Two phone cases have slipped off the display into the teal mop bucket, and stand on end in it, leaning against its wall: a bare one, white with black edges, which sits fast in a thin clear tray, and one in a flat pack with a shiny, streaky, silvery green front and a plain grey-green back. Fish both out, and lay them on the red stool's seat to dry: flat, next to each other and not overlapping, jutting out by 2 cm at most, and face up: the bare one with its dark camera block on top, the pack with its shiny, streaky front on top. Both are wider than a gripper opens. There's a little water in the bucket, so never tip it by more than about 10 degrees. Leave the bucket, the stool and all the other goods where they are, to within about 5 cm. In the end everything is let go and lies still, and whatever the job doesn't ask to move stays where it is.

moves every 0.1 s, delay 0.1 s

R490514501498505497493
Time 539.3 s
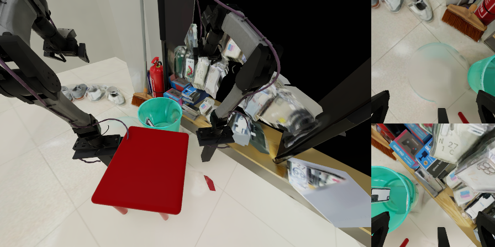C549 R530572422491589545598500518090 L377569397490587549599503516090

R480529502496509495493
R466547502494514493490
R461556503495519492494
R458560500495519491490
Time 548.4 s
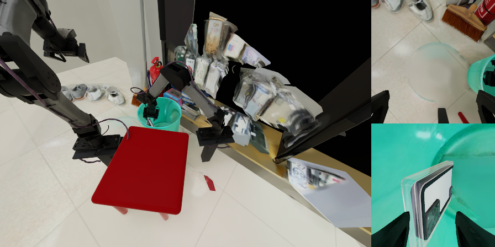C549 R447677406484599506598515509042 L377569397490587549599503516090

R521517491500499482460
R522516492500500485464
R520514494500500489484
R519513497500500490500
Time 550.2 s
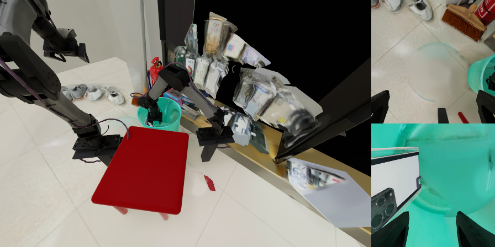C549 R457679400494600504599506508053 L377569397490587549599503516090

R450479510499502538505
R452486508499502536500
R455486508499501529500
R459486508500501523500
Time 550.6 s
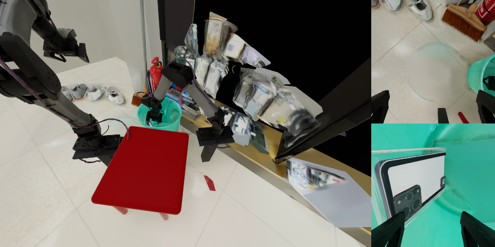C549 R450680400471596503596529507057 L377569397490587549599503516090

R466489508500501517500
R474494506499501513500
R478496505499500510500
R481496504499500509500
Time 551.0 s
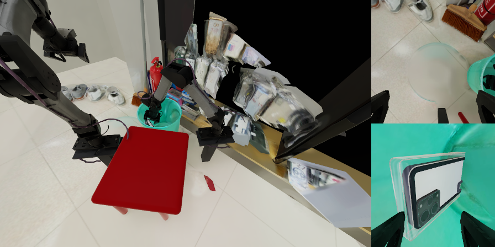C549 R446679401465593504593535506057 L377569397490587549599503516090

R483494504499500509500
R484494504499500509500
R484494504499500509500
R484494504499500508500
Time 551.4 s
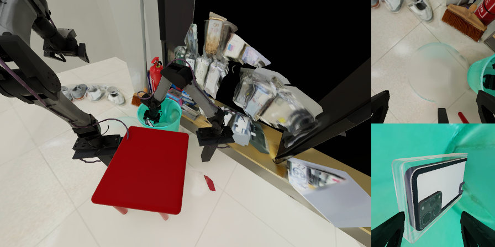C549 R445679401463593504593536506057 L377569397490587549599503516090

R486495503499500507500
R490496503499500506500
R493497503499500504500
R497498503
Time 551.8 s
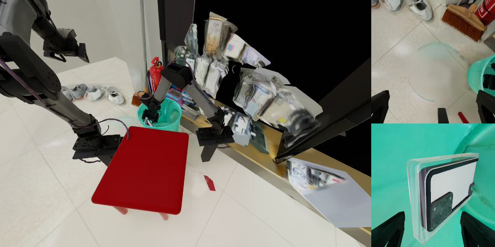C549 R442678402458591503591542507057 L377569397490587549599503516090

R500500503
hold
hold
hold
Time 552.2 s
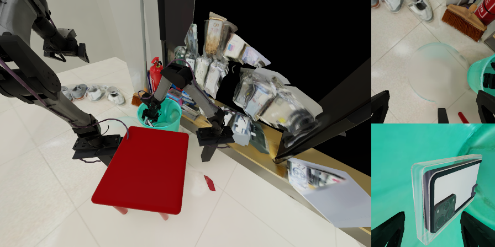C549 R441678402457590503590543506057 L377569397490587549599503516090

hold
R499503500
R498505500500501499500
R498508500
R499508500
R499507499
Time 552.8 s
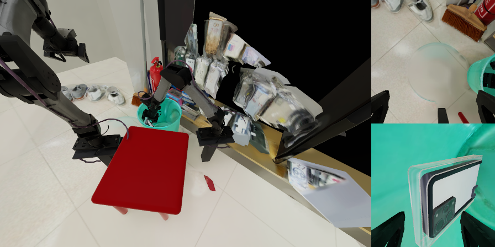C549 R441680402458591503591542505057 L377569397490587549599503516090

R499506499
R499506500
R499507500
R499507500
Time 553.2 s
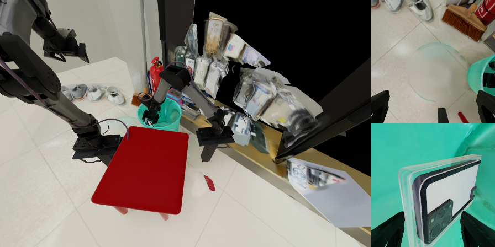C549 R442682402458591502591542505057 L377569397490587549599503516090

R499507500
R499504500
hold
hold
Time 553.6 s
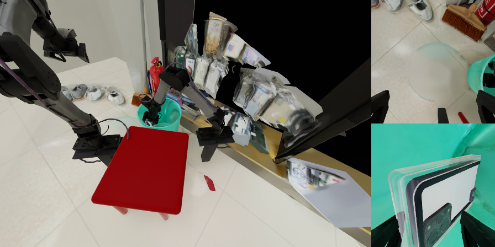C549 R442684402458591503591542505057 L377569397490587549599503516090

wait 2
R501499502502500498500
R503498503502500495500
R509496504502500490500
R515495503502500485500
R522495503502500481500
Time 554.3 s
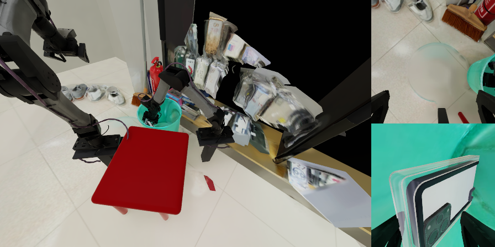C549 R442683403462592503592538504057 L377569397490587549599503516090

R529495501502499477500
R536497500502499474492
R540499498502498472492
R541501496502498472490
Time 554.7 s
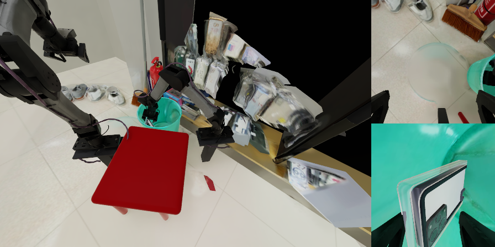C549 R444680406474597505597526503050 L377569397490587549599503516090

R541503494501497472495
R530506492501497475488
R520506490500497479490
R518504491500497483460
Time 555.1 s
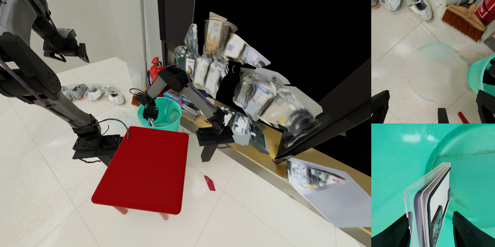C549 R447680407489599506599511503036 L377569397490587549599503516090

R519502491500497486464
R516501493500497490483
R513502493500498493486
R514502493500498492486
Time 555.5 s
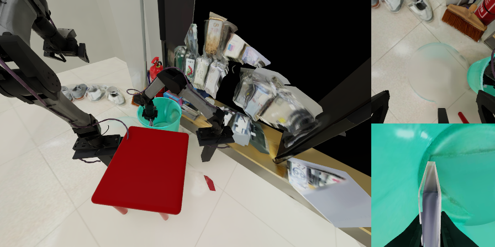C549 R448681406494600506600506504014 L377569397490587549599503516090

R514501493500498492486
R514501494500498493490
R512501496500499494490
R509500499500499496490
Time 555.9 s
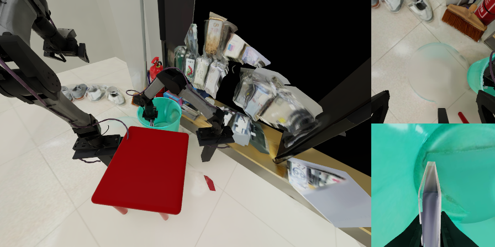C549 R450681404498600506600502505014 L377569397490587549599503516090

R506500500
R504500500
hold
hold
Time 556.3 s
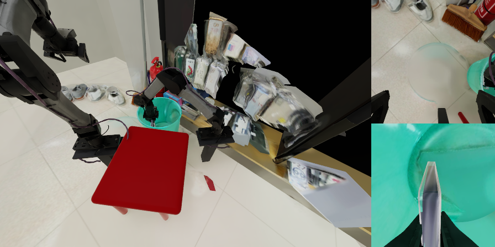C549 R451681404501600506600499505014 L377569397490587549599503516090

hold
R503485500499500499490
R505470499499500498490
R512447500503495495490
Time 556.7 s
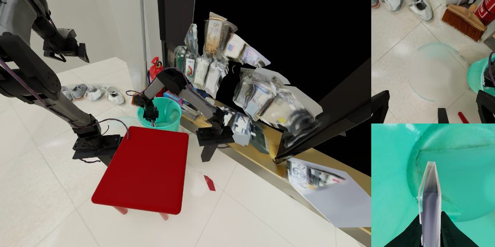C549 R452681403503600505600497506014 L377569397490587549599503516090

R515424503508490495490
R517404498514483494490
R520399491519478493490
R518406479523473492490
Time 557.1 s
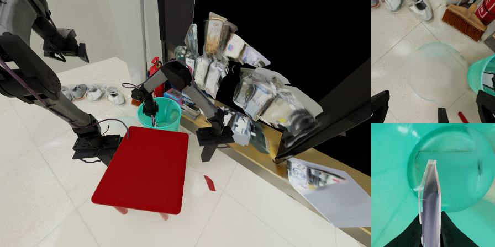C549 R455659403505599515598493519014 L377569397490587549599503516090

R512413470524470493490
R508420465525468494490
R506423465526467496490
R507427466527468497490
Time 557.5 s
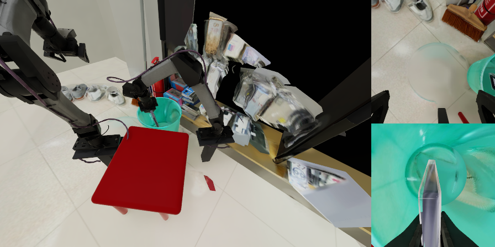C549 R456636389502593537585479548014 L377569397490587549599503516090

R506430466527468498490
R505434465527468499490
R506437464527468499490
R507439463528468500490
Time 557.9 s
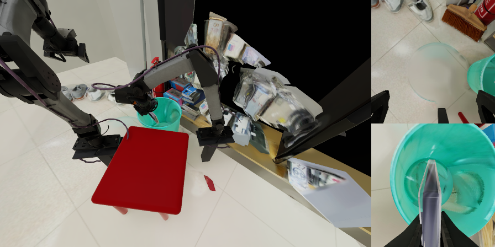C549 R457619374487582556562462569014 L377569397490587549599503516090

R507440462528469501490
R507443461527469502490
R507444460527469503490
R508447459526468503490
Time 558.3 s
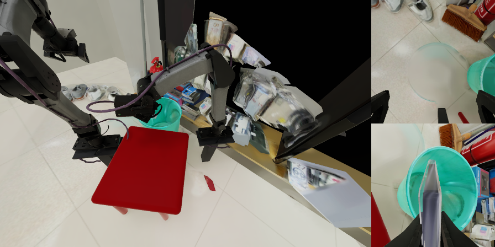C549 R458606358467567566532442575014 L377569397490587549599503516090

R507449457525468504490
R507451454524468506490
R506454450522468507490
R507458446520468508490
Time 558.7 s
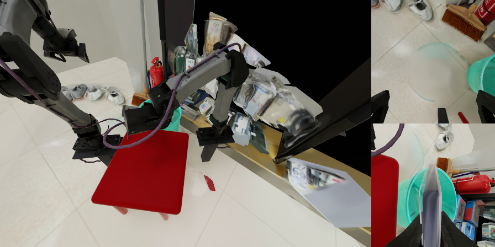C549 R462597341445554564500424565014 L377569397490587549599503516090

R508461442518468508490
R510467438516468509490
R512472434514467508490
R515480431512466508490
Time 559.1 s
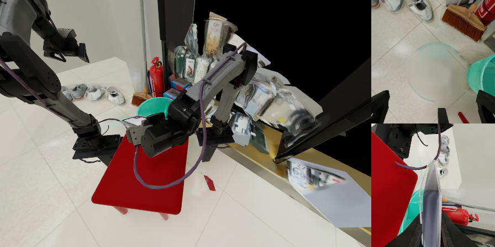C549 R468593317422543545474412539014 L377569397490587549599503516090

R517484428510466507490
R519491430507468506490
R521496432505469505490
R519501441502474504490
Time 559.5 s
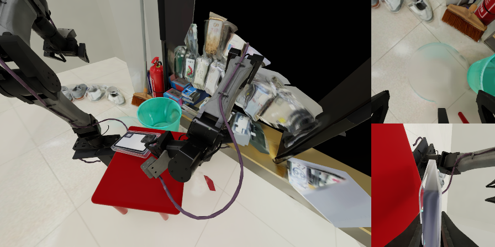C549 R475595299411539524463408515014 L377569397490587549599503516090

R516505448501477502490
R512506458499483502490
R510509466498487501490
R506505476495492501490
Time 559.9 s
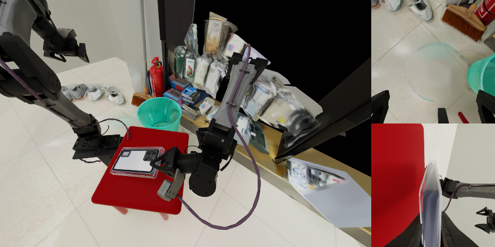C549 R480600287409539509460408498014 L377569397490587549599503516090

R502499484493495501490
R499494488491497502490
R499493490491498502490
R499493491490499502490
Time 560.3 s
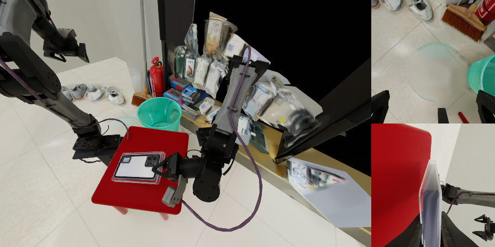C549 R481601285409540507460409494014 L377569397490587549599503516090

R499493491490499502490
R499493492491499502490
R499493493492499502490
R499493495494500502490
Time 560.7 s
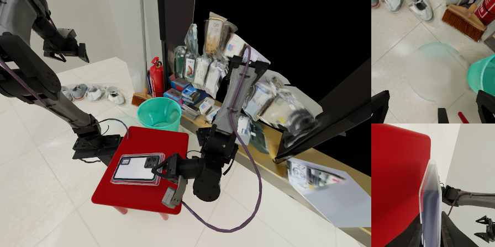C549 R481601284408540505460408498014 L377569397490587549599503516090

R500493497495500501490
R500495498497500501490
R500495500
R500495500
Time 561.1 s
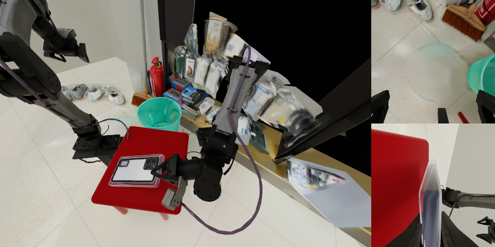C549 R480600283408539503461408500014 L377569397490587549599503516090

R500496501
R500497501
R500498501
hold
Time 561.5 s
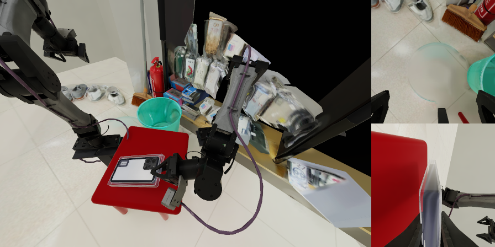C549 R480599283408539503462408501014 L377569397490587549599503516090

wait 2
R503509504500499500490
R505519508499498500490
R505523507
R502520502
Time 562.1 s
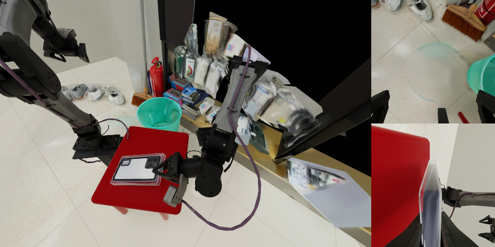C549 R482604286408539503461408501014 L377569397490587549599503516090

R500515496498498499514
R500517495499499497511
R501522496500499492522
R502528497501499489513
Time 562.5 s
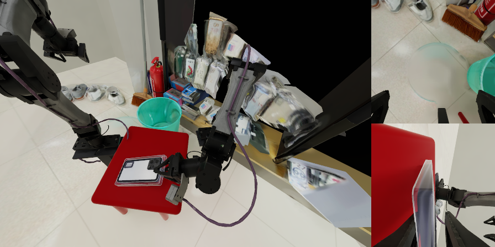C549 R483606285409540499460409506033 L377569397490587549599503516090

R502533498502499486518
R501535499503499484511
R504529499503500484509
R507523500503500485500
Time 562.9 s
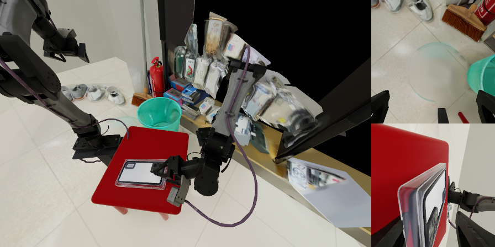C549 R484612284413550497450413506049 L377569397490587549599503516090

R516518499504501487500
R524516500505501489500
R532511500505501492500
R537507500505500494500
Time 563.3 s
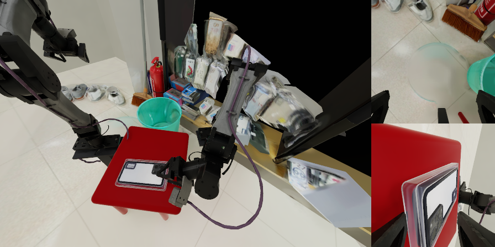C549 R491615282418557496442419507051 L377569397490587549599503516090

R533492502505501496507
R527476505505503498507
R514476507505504500500
R505483511505504501500
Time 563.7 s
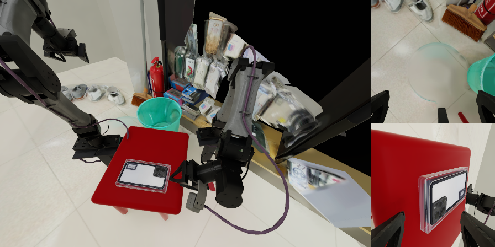C549 R500610279420560494440421508058 L377569397490587549599503516090

R499494515507504501500
R498499513508503501500
R497497510506502502500
R497497508505502502500
